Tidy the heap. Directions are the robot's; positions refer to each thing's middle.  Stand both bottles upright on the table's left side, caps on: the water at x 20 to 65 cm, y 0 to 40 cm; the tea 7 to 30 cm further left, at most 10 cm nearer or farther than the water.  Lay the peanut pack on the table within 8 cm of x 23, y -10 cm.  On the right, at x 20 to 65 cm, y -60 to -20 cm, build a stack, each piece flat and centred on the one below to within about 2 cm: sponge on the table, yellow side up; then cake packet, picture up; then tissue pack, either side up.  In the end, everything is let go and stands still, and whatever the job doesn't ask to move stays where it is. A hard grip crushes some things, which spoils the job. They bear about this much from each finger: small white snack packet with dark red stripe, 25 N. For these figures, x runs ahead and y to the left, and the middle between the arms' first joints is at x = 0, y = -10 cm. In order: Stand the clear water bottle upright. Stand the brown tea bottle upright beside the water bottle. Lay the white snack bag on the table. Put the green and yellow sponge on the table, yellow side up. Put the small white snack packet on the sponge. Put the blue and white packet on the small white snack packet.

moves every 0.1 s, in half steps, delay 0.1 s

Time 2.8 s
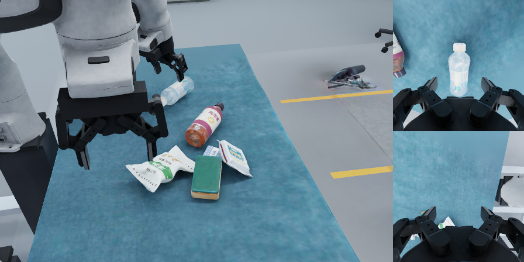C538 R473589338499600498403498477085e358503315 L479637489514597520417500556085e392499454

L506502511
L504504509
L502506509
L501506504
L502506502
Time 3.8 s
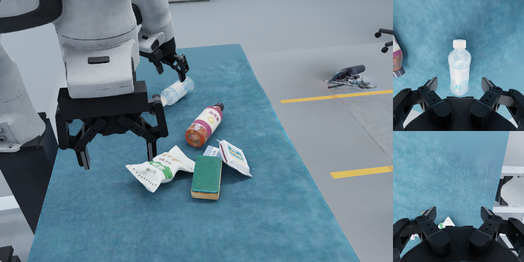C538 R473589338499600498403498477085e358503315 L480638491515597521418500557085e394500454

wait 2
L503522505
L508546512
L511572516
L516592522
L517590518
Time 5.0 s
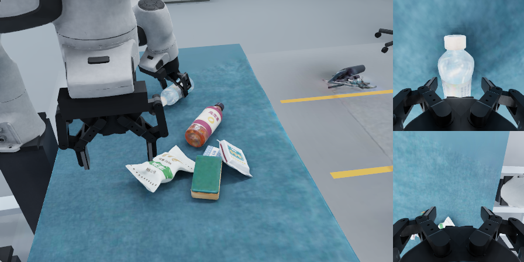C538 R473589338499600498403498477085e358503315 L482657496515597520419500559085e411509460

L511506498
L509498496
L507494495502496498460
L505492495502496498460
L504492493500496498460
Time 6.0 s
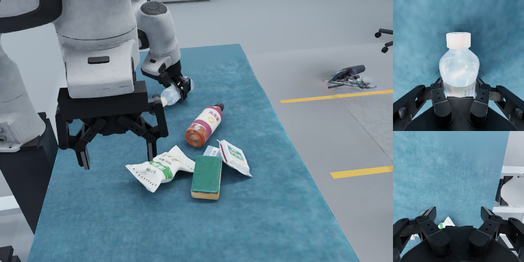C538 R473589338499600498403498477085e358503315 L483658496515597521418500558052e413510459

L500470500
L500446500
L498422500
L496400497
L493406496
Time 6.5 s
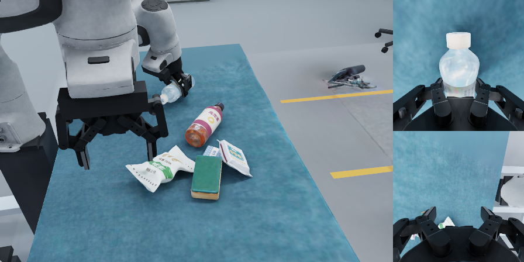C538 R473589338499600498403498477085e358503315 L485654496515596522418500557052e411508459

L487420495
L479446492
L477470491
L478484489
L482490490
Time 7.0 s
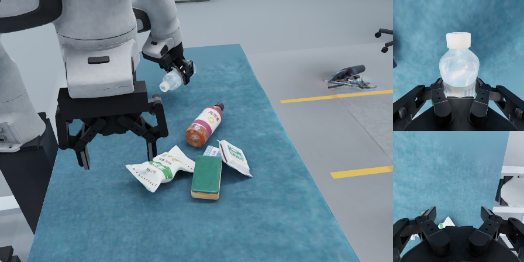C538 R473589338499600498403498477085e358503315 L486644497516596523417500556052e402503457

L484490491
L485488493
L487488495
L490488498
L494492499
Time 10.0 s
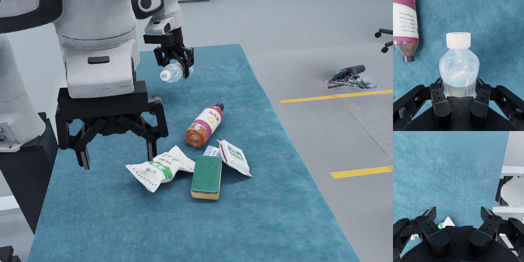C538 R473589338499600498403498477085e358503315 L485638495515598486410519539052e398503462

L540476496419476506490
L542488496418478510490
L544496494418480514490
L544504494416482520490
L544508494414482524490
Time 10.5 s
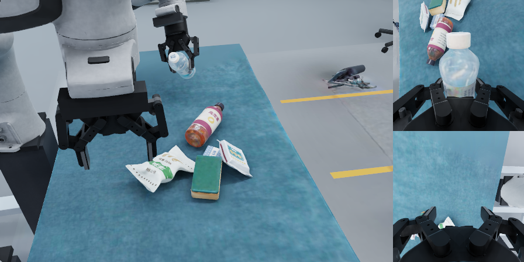C538 R473589338499600498403498477085e358503315 L489633493516580442405528511051e402509475

L544512496415484530490
L543514498414486532490
L541518500418490533490
L538520502422492531490
L532534502444496524490
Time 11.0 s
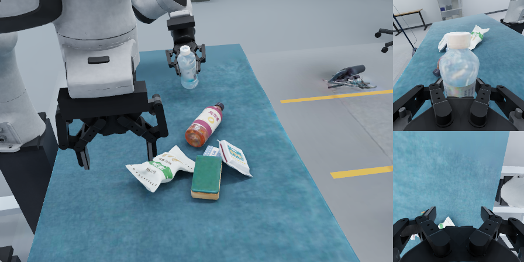C538 R473589338499600498403498477085e358503315 L494635492514544411401513491051e412529494

L524544503464498517490
L518540502479500512490
L513528498486502509490
L509506498491502506490
L507506497495502507490
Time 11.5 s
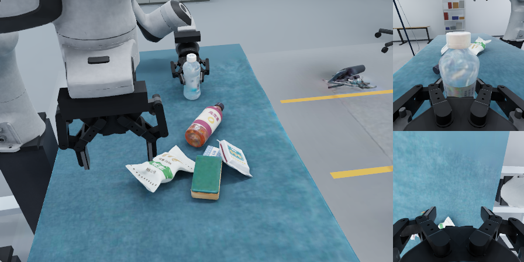C538 R473589338499600498403498477085e358503315 L497644493513528405401504488051e417546502

L505506497496500507490
L503506495496500507490
L503506495496500507490
L503506495496500507490
L501506496497502505490
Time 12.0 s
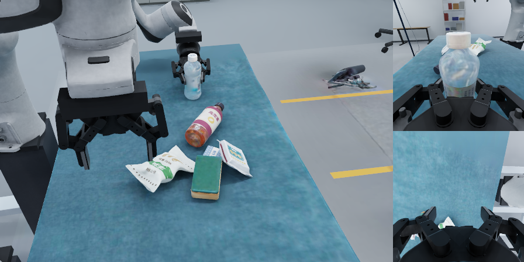C538 R473589338499600498403498477085e358503315 L498644493513527405401503488051e417547503

L499506496
L496506497
L496506497
L494506499
L494506499
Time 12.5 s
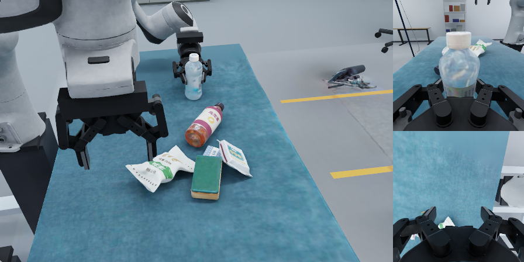C538 R473589338499600498403498477085e358503315 L498644493512525404401502488050e417549503

L494506499
L494506499
L494506499
L496506499
L496506499
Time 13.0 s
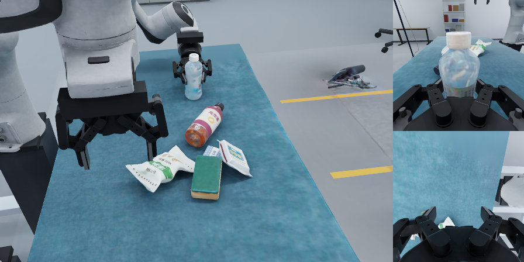C538 R473589338499600498403498477085e358503315 L498644493512526404401502488050e417549503

L498504500500500500535
L500502500500498500535
L500502500500498500535
L502498502500498500527
L500472529500498498518
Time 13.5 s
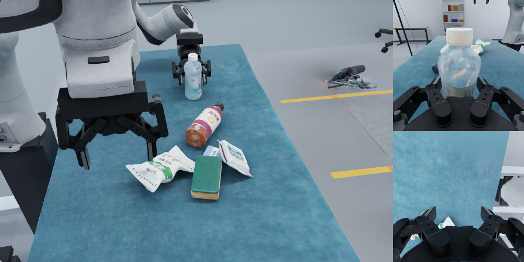C538 R473589338499600498403498477085e358503315 L498645492511525404401501489072e417550503

L499446557502498498509
L496420583
L489400596
L488370579
L490344559
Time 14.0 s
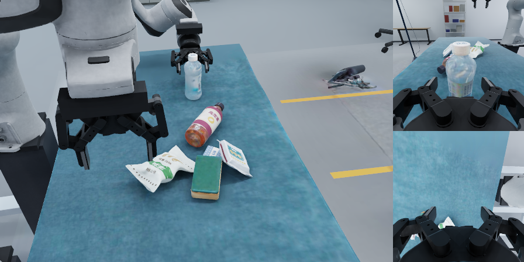C538 R473589338499600498403498477085e358503315 L497637503512526404401501488085e415549505

L495324524506504499500
L502312498513506498500
L515352444536512493500
L522396398556520487500
L524456360572526486500
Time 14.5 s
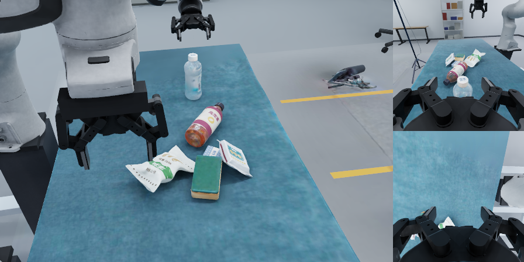C538 R473589338499600498403498477085e358503315 L499611508510534406400504491085e411537500

L522496337579530483500
L512528335581534483500
L503548343579536483500
L496566356576538485500
L494580366576540487500
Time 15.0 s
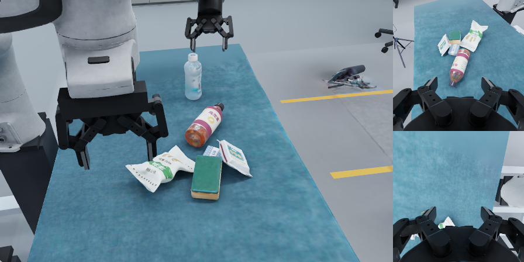C538 R473589338499600498403498477085e358503315 L510613479496574433402510516085e413517477

L494592378571538492500
L496598385569536493500
L490592416550526496500
L484584446531514496500
L481556484517504497500
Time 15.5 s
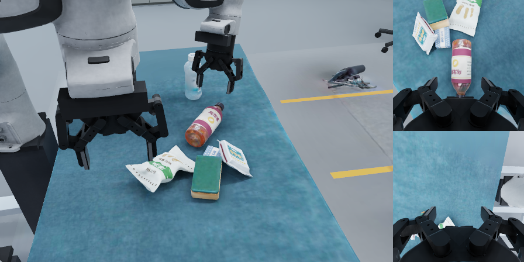C538 R473589338499600498403498477085e358503315 L513631454488595471410502544085e416513461

L483532515509500498500
L485510526504496499500
L487498522
L489494516
L489494512
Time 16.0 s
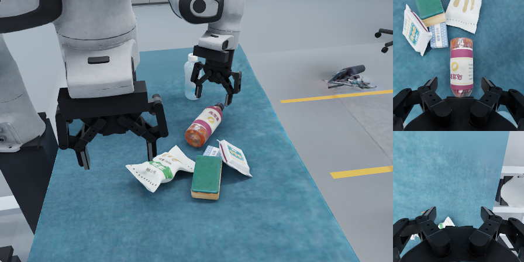C538 R473589338499600498403498477085e358503315 L512637453488596476411500545085e418514460

L488494508
L487494504
L490494500
L492494498
L496496497
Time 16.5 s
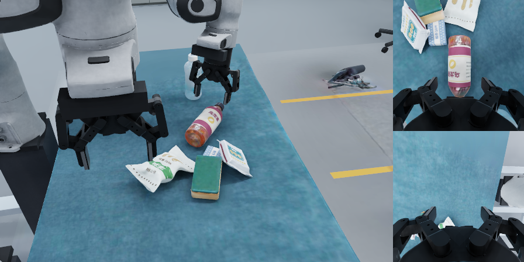C538 R473589338499600498403498477085e358503315 L511637454488597477410500544085e417513460

L499498496
L501502496
L503502496
L503502496
L502502498
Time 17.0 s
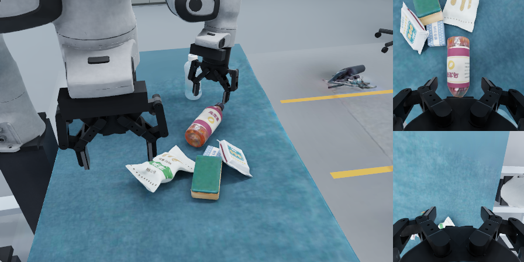C538 R473589338499600498403498477085e358503315 L511636454488597477410500544085e416513459

L504502499
hold
hold
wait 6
L499528494
L496552487
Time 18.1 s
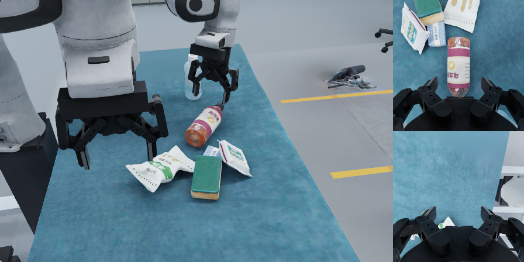C538 R473589338499600498403498477085e358503315 L511636454489597477410500544085e417513459

L491578482
L486594479
L485588481
L487574485500498500500
L490558490
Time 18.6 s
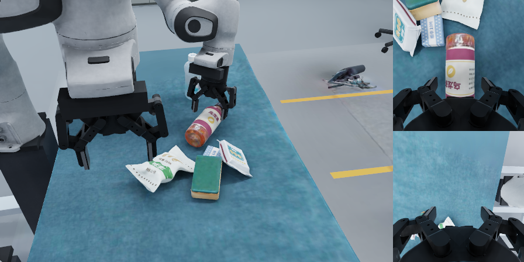C538 R473589338499600498403498477085e358503315 L510650450489596476410500544085e422517460

L491546492
L495528497
L496512499
L496502499
L498498502
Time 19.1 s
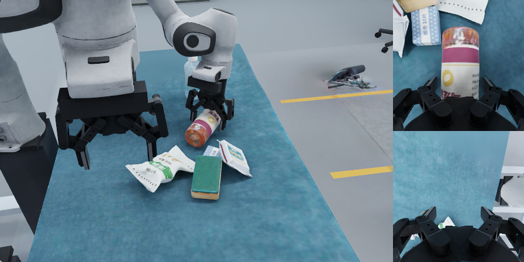C538 R473589338499600498403498477085e358503315 L509658449489596475410501543085e425521461

L498494502502500500460
L496492501502500500460
L496492501502500500460
L496492501502500500460
L496492501502500500460
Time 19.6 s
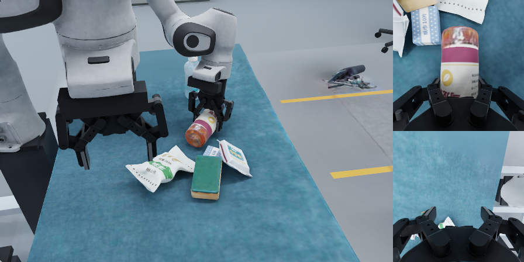C538 R473589338499600498403498477085e358503315 L509658449489596475410501543062e425521461

L496492501502500500460
L496468501502500500460
L496446501502500500460
L496420501
L494398501
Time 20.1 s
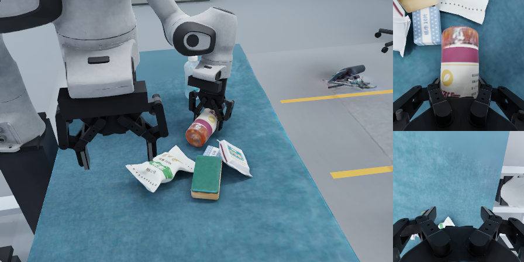C538 R473589338499600498403498477085e358503315 L509656449489596476410501543061e425520460

L490400498
L488412498
L487438495
L485462493
L485478493
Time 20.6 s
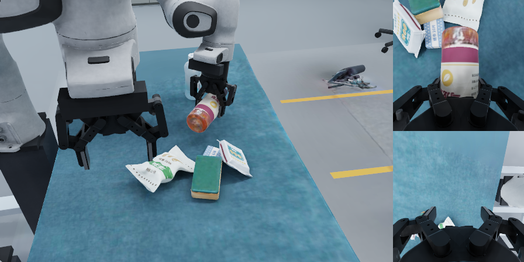C538 R473589338499600498403498477085e358503315 L510644450490597477411501545061e420515458

L485482493
L489482494
L491480494
L493480495
L495482495
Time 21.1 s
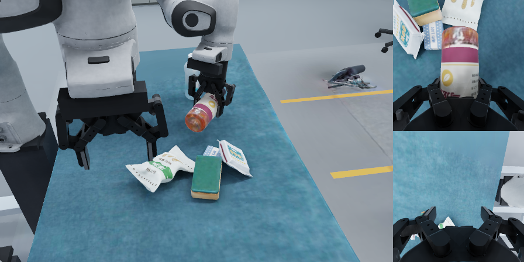C538 R473589338499600498403498477085e358503315 L509644450489597477410500544061e419514458

L496488497
L496494499
L498502502
L500504502
L502504500
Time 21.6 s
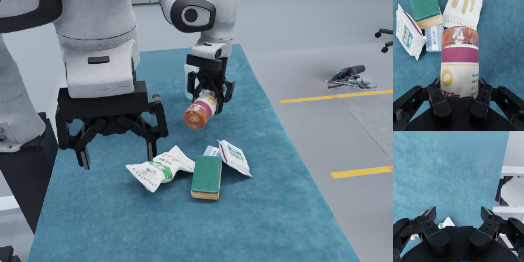C538 R473589338499600498403498477085e358503315 L508641449489597476410500543061e417513458

L502504498
L504504499
L504504499
L504504501
L504504501
L495478524509500496490
L489452547520498494490
L476414581533496490490
L464384611545496489490
L451362625554496486490
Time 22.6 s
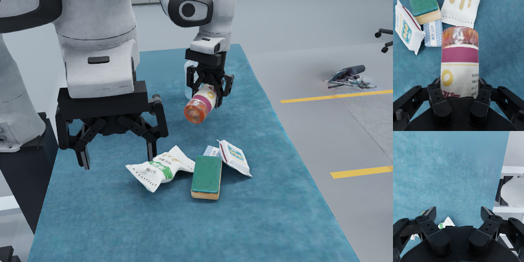C538 R473589338499600498403498477085e358503315 L508636455491598483409499542061e413510457

L442352625556494487490
L436356626558494487490
L434364626558494487490
L432386635562494484490
L431404643565492482490
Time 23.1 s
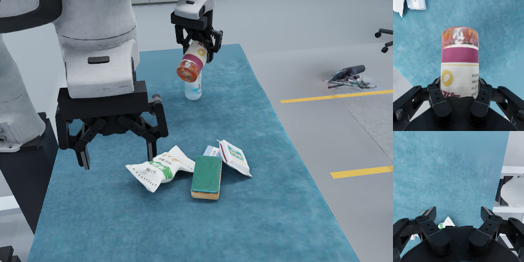C538 R473589338499600498403498477085e358503315 L501611480499599516407493537061e395500451

L431432651567494479490
L434452658568496475490
L435482660569496473490
L438504659567498473490
L444532646563500472490
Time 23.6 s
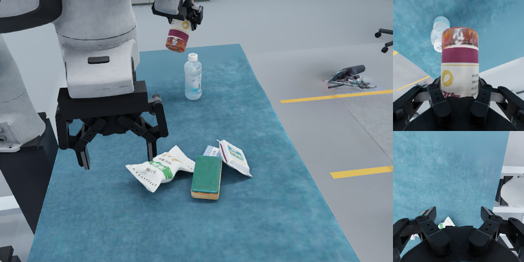C538 R473589338499600498403498477085e358503315 L488601511508581559404489527061e383496449

L465532595541502480490
L473550593539504479490
L481570596543506480490
L479592614549506477490
L473614623549502479490
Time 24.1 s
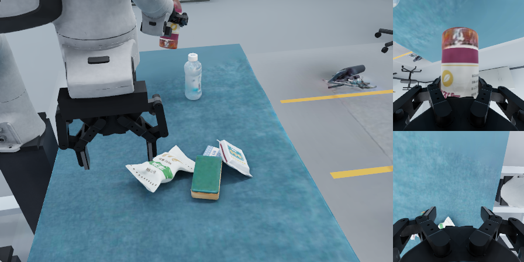C538 R473589338499600498403498477085e358503315 L478608533516555582403494523061e386498455

L475626626549502479490
L484622613545502480490
L496612603540504482490
L512596574529506487490
L523584549520506492490
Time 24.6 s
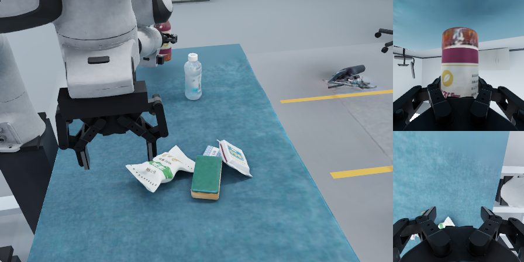C538 R473589338499600498403498477085e358503315 L468629553519529594402499520061e405507468

L529564528511508496490
L529546518509508498490
L528524514509508498490
L524508511509506498490
L521506506506508499490
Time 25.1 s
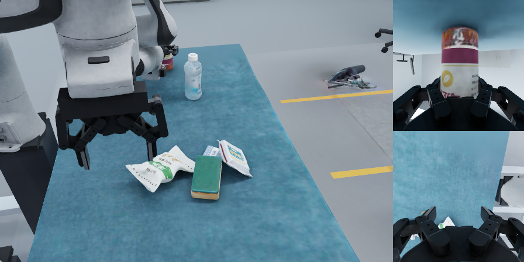C538 R473589338499600498403498477085e358503315 L469640557519524595402501519061e414516474

L520506504506508501490
L518506504506508501490
L518506504506508501490
L516506503504506501490
L511508504
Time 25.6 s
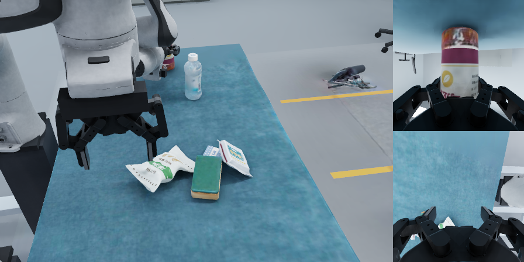C538 R473589338499600498403498477085e358503315 L470640557521523595402501521061e415517474

L506508501
L502508500
L500508500
L498508500
L498508500
